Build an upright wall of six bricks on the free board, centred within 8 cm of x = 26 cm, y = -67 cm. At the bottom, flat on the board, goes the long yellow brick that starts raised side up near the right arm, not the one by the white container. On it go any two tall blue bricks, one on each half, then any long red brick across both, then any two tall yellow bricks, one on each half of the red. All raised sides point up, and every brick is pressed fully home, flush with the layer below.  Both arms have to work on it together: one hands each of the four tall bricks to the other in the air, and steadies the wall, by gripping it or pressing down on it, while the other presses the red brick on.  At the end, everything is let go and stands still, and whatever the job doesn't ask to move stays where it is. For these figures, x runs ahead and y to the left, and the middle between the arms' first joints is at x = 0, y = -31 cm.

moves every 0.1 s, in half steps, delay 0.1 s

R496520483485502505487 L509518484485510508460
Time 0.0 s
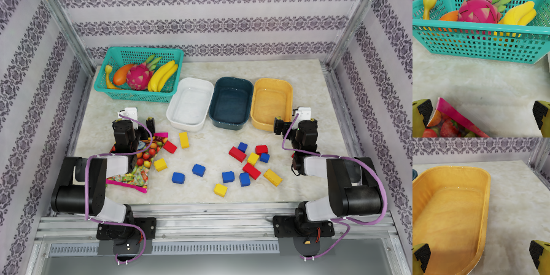C561 R578712390508537592600497493093 L426712386495535593600500506093

R494540466470502514487 L517536467472520518460
R487544441454506524493 L532540441456538531478
R480534425447510531500 L545530420449552538500
R470514412441514539500 L559506409450568544500
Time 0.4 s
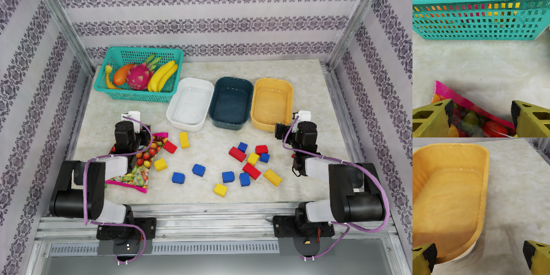C561 R578717385507550586600501491081 L428718380499548587600508497053

R465508402436516545500 L570494405448578545500
R465498396433522545500 L576486404448586545500
R464496391431526544500 L575488399450590544500
R462502387427532540500 L572496391449594541500
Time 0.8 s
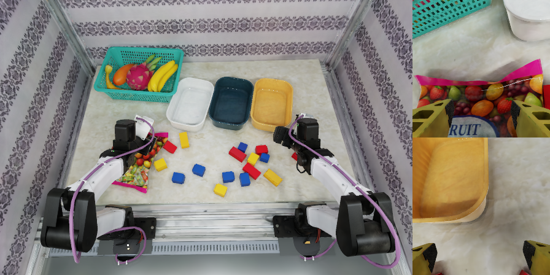C561 R573715372500574568596519479081 L439714369516570570586525455053

R465504384425536536500 L569498385450596537500
R468506383424542530500 L567498384452596532500
R471508383425546523500 L569494385455598528500
R471514383425546515500 L569500385454598524500
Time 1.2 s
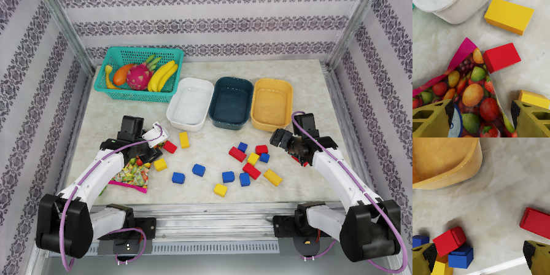C561 R568715359496591541587523457081 L450712357528586543551524418053

R472514385425548508500 L566506383452598522500
R475510397433544501500 L562508390453592518500
R480506409443540496500 L557502399457586516500
R484502429455530494500 L546498418465568510500
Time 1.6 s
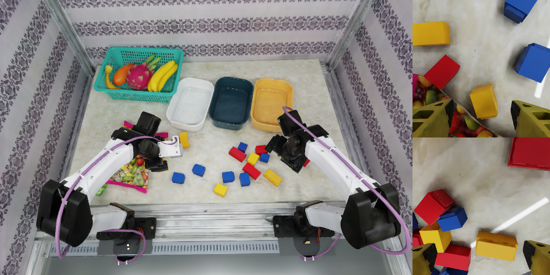C561 R562718347497599513577510437081 L462714346530595511507510401053

R490498441464522493500 L539496433471552507500
R495494459475514495500 L521494450478534505500
R500492469483510496500 L513492463483522501500
R502490476487506497500 L505490473487512500500
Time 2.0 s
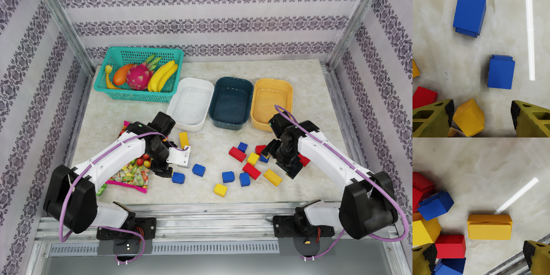C561 R561719342499600502572502431081 L467714341528596498486502401053

R503490479488504495500 L502490476487508500500
R503490481490502497500 L504490477488506498500
R503490481490502497500 L504490477488506498500
R504492483490502497500 L503492479490506499500
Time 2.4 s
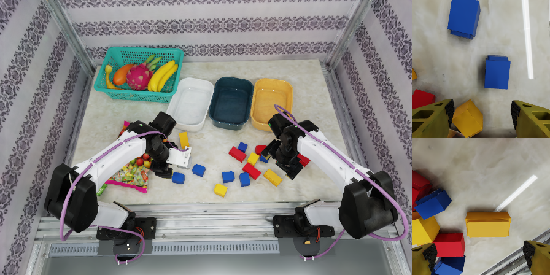C561 R560719341500600501571501430081 L467714340528596496484500401053

R503496484491500498500 L500496484492504501500
R503500487494500498500 L498498490
R502500494 L498500496
hold
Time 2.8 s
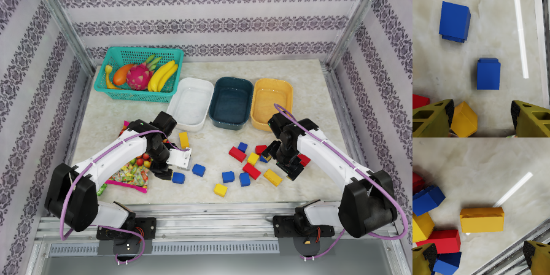C561 R561718339501600497571497430081 L467713338528596491482496402053

hold
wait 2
R494514508504498501500 L508514506505500497500
R488526514507496504500 L514526512510500495500
R487550510507494504500 L516552506510502495500
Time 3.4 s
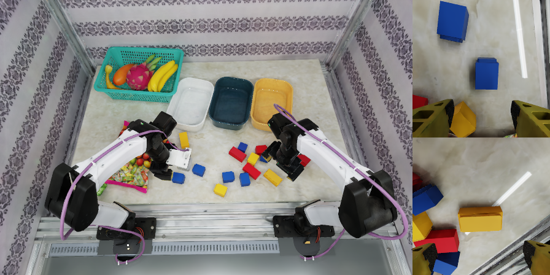C561 R560719340501600497571497430081 L468714338528596492482497402053

R486572504507494504500 L516576500508502496500
R491580498504494501500 L510582498504500498500
R493576502506496502500 L507576504
R495560506506498502500 L504560508504496498500
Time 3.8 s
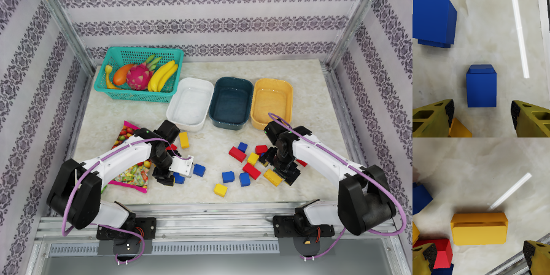C561 R560728338502600496573496432081 L469723336527596490479496402053

R496550505504500501500 L502550504504496498500
R496536505 L502538504
R497526503 L500528503
R500520503 L500520503
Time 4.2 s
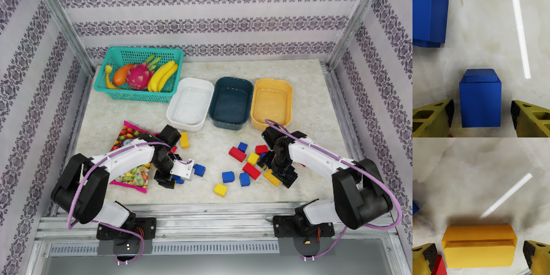C561 R560734337502600496573496432081 L469729335527596490478496402053

R500516500 L500516503
R501514498 L500516500
R501514498 L498514499
R501514498 L497514497
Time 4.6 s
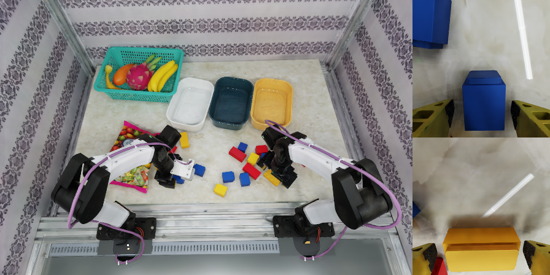C561 R559734338501600497573497432081 L469730336528596491478497402053

R501510498 L497512497
R502506501 L499506502
L502502504
hold
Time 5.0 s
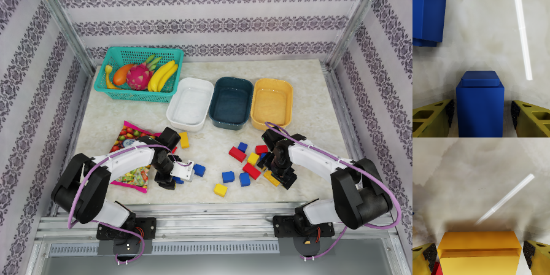C561 R560736338501600497573497432081 L469731336528596492480497402053

hold
hold
hold
R501500498498500499460 L498500499499500502460
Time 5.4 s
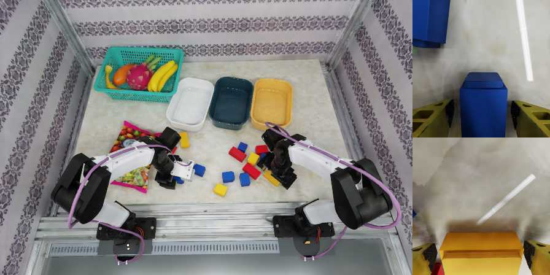C561 R559736338501600498573498432081 L469731336529595492480498402053

R501500498498500499460 L497500500499500502460
R501500498498500499460 L498500499499500502467
R501500498498500499460 L498500499499500502470
R501500498498500499460 L497500500499500502470
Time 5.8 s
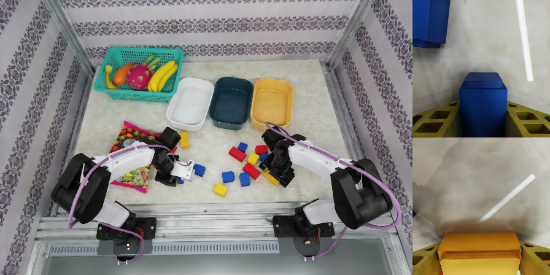C561 R559736338501600498573498432063 L469731336529595492480498402031

L498500499499500502470
R506488490494500498490 L494492492496500505490
R510476479488500495490 L490486487493500505490
R510446479490494497490 L493466486492500504490
R506420487493490496490 L498446487492502501490
R518410507502462501490 L525424505495504490490
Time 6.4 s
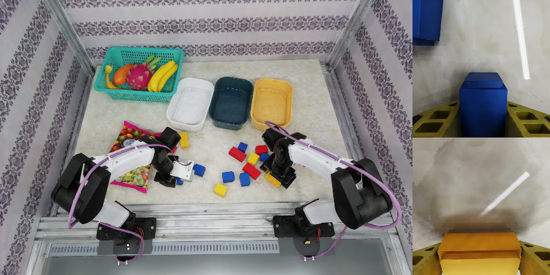C561 R560732336503600493574493433063 L468730335527596489480494402031

R534414516506434505490 L550412516496506480490
R580442520505404504490 L583412529493512468490
R614466523504380501490 L606422530487516460490
R640482527503366500490 L623438534479520456490
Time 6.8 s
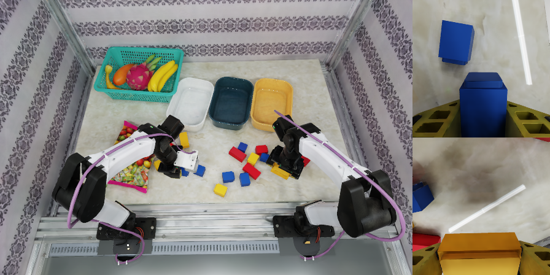C561 R567723340502600497588497453063 L476719340534593489478497402031

R647488531506356500490 L631442535478524452490
R651496536507368498490 L636440537479526451490
R654504544507382498490 L638436538479526448490
R626520544508410496490 L638436538479526448490
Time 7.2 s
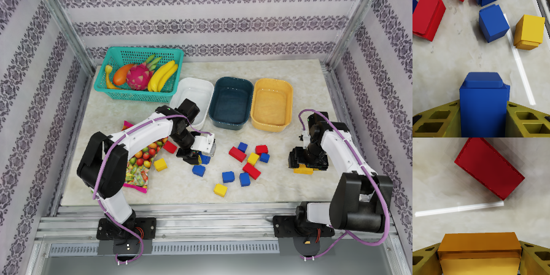C561 R588724341501600496600499502063 L498713351552582476468493405031

R592532546514434496490 L636436537479526448490
R546540539515454495490 L623440534480524452490
R521544531514470496490 L612444529482522456490
R510546513507484498490 L585452520486520464490
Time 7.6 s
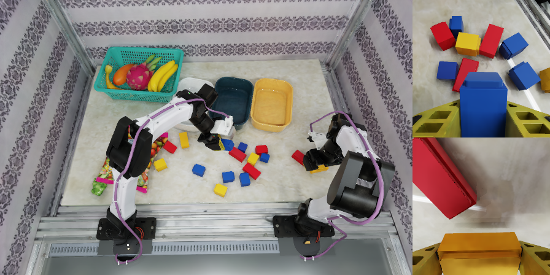C561 R598730344502600499596499527063 L519708361565568466458494409031

R505544507503490500490 L566460514489516473490
R506528508503494500490 L538468501491512479490
R506518508506496500490 L522474495495510485490
R506508508506498500490 L510478488493508489490
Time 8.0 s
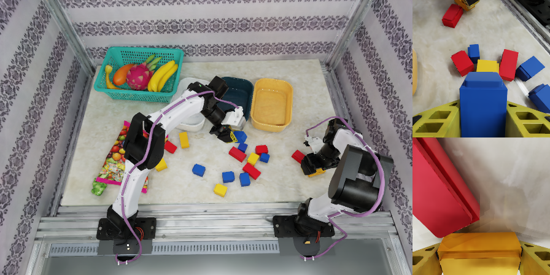C561 R598735343501600497596500530063 L526706365569562462454496411031

R505506507 L509480489495506490490
R505506507506498500518 L508484491495506490490
R506506505506498500518 L508484491496506492490
R506506505506498500517 L508484491496506492490
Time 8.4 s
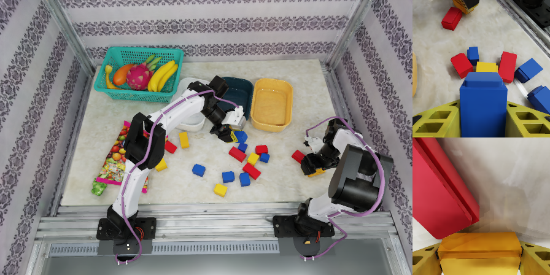C561 R598736344502600498595499530078 L527705365569561461453496412031

R505502504 L506486492496506492490
R503500505 L504490495498504493490
R502500504 L501496496
hold
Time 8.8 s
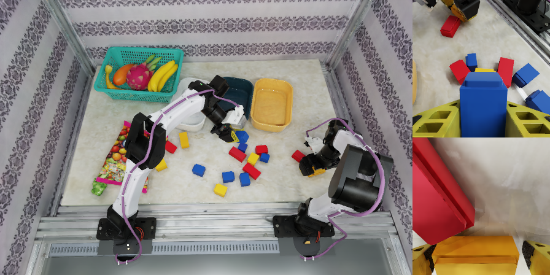C561 R599737344502600499595498531080 L528703364570558458451496413031

R495488493496500502500
R492478485492502504500
R482454487496510507500
R471430494501520511500
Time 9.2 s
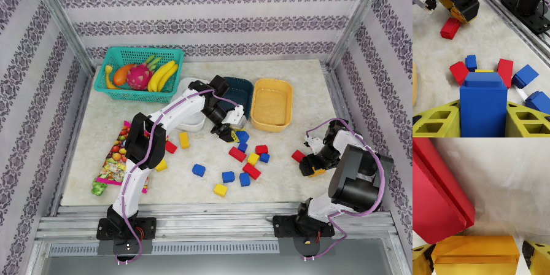C561 R598736343501600498595499531080 L528703364570557458451496413031

R447404516517536520500
R423390529528552529500
R387390528532562543500
R362392527534568555500
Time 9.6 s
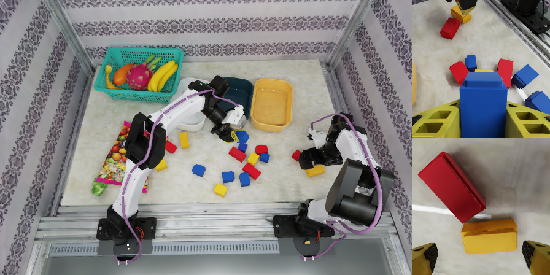C561 R591723347494599511599504513080 L528703364570557458451496413031

R347394525528570569482
R343394527525568579482
R342396526511562588490
R340394524503554595500 L500498503
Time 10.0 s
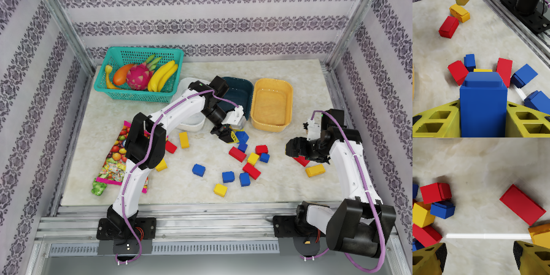C561 R573709351475592529595529490063 L528704363570557457451496413031

R347392535499544594500 L500498503
R353388543500536592500 L500498503
R372404543499524578500 L500498503
R384420541501516564500 L500498503
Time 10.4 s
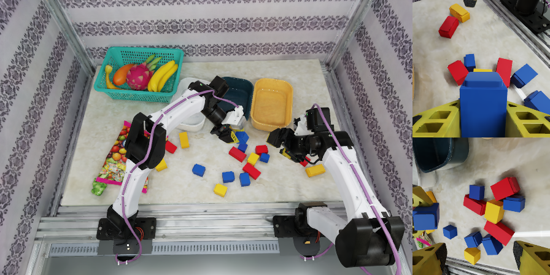C561 R549697354445576535570565470063 L528704363570557457451495413031

R412448530501508545500 L500498503
R431474523500502531500
R456488515499500520500
R468490513501498514500
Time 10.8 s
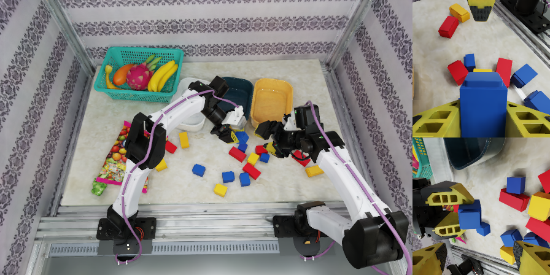C561 R540694357436568535559573466063 L528704363570557457451495413031

R477484509504498511500
R481482507505496510500
R480484504505496510500
R480484504504496508500
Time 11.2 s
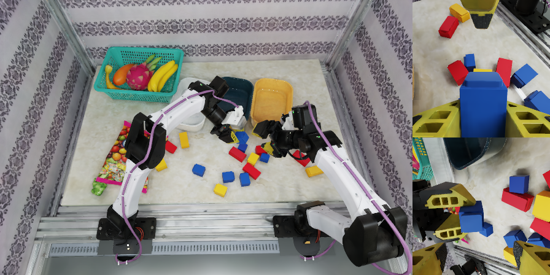C561 R539694357435567536558574466063 L528704363570557457451495413031

R482484506505496507500
R485486505505496507500
R490488505505498504500
R495490503
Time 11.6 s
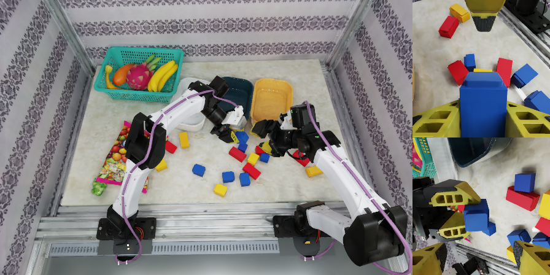C561 R537693358433565535556576467063 L528704363570557457451496413031

R497494500
R499496502
R502496501
R502496501
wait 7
R495498512506500502500
R490498521509502505500
R480514530510502506500
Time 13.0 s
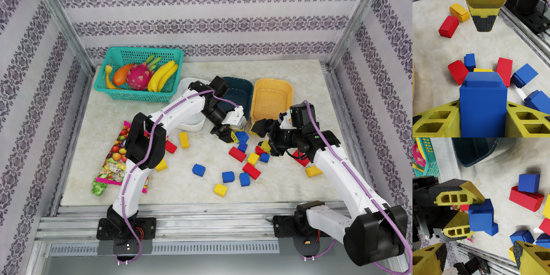C561 R536692359432564537556577469063 L528704363570557458451496413031

R471534531508502506500
R467554527500500503500
R468562525
R472554524498504499500
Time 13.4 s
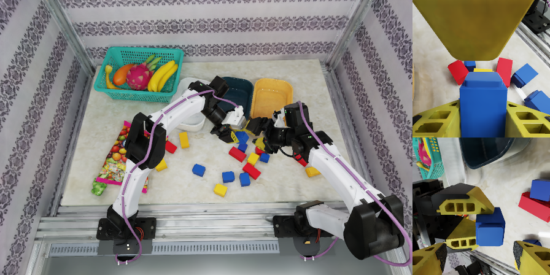C561 R531696362429561536554579471063 L528704363570557458451496413031

R478548520498504496500
R488538514498504496500
R497532510498504496500
R502526507498506496500
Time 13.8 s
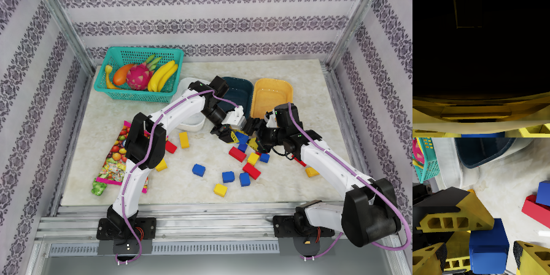C561 R527700364429561535554579471063 L528704363570557458451496413031

R503524503498506496500
R504524501498504496460
R506526500498504496460
R504524501498504496460
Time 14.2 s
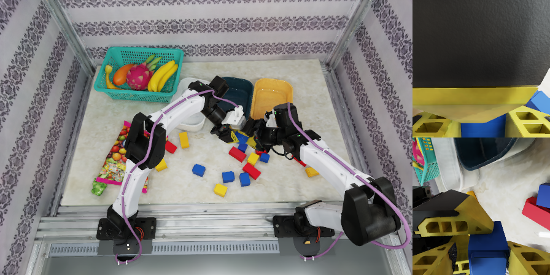C561 R528700364430562536554579471038 L527704364570557458451496413031

R500514500500502500470
R500514500498502499470
R500512500498502499470 L503500497
R501510498 L504498495498500499516
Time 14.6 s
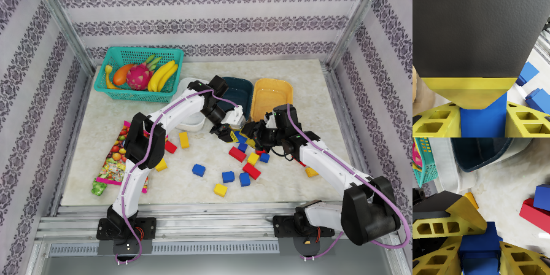C561 R528701365430562536554579471031 L527704364570558459451497413031

R501510498 L504498495498500499516
R501510498 L504498495498500499514
R504504501 L503496500
R504500501 L502496501
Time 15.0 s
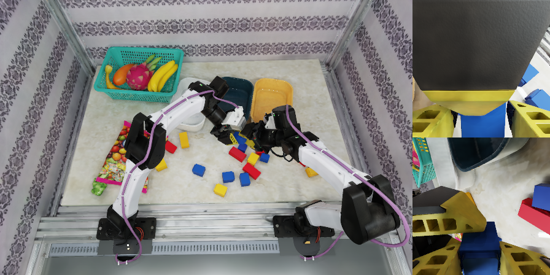C561 R527703364431562536554578470031 L527704363569558458451496413045

L500496503
R515500489495500496490 L492492504497500500500
R528500476490502494490 L483490504497500503500
R556500461483510486490 L475488505498496509500
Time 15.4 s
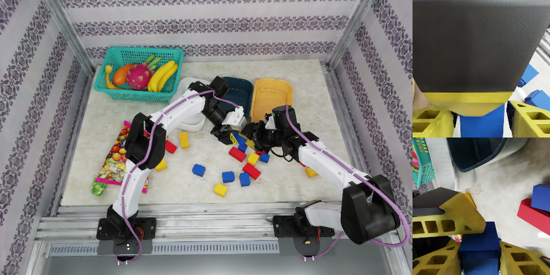C561 R528703364431563536555578469031 L528704363570558458451496413045

R584492453481520479490 L468486504497494516500
R618488456481534470490 L461488503499486526500
R639492460479544463490 L453490502503482537500
R653502462474550457490 L455500488504472548500
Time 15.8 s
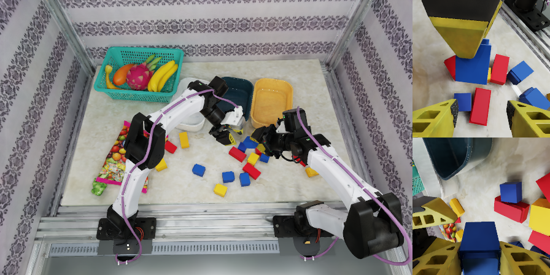C561 R543703360445573540556568453031 L525704363567562459454491411045

R657508460469552453490 L455512475505466556500
R660514457465552452490 L460530458505458562500
R661516456462552452490 L472540450509454563500
R661514456459550455490 L475546450516448558500
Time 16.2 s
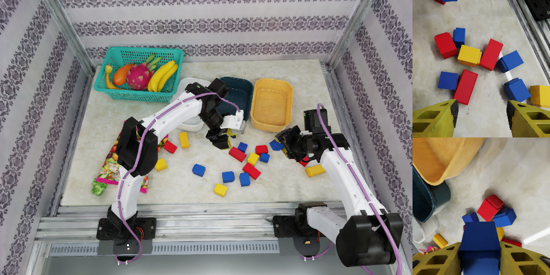C561 R568706358474587542550549429031 L520705354554578468472481406045

R657516457455548457490 L477542459523444553500
R638524457453540466490 L476538469528444545500
R618528456455532472490 L481532476531446537500
R584532456460520482490 L483528483531454529500
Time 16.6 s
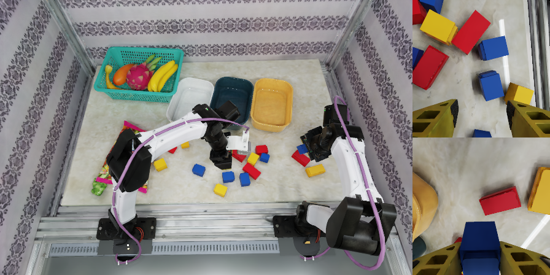C561 R591711355498596527535526410031 L517711341538591482496482402045

R559534458465512489490 L485522487529460525500
R532528462473506495490 L488514498525470516500
R518524463477502499490 L490508505524478512500
R510516467482500500490 L493504515519484508500
